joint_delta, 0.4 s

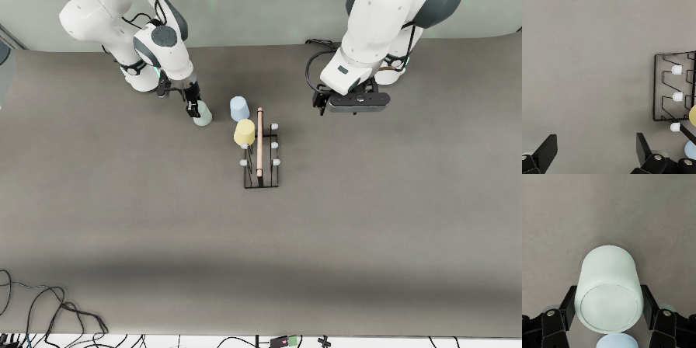R joints 53 -7 -1 -168 -1 160 144, 200 -255 65, 0 1 -100, -100 0 0, 67. L joints 38 -27 -67 -121 -25 108 -17, 403 219 330, 0 1 -100, 0 -100 -1, 85. Camera 798 34 936, -34 -4 -94, 0 100 -4

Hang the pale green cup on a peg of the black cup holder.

R497470501505494461504460 L500500500500500500500499
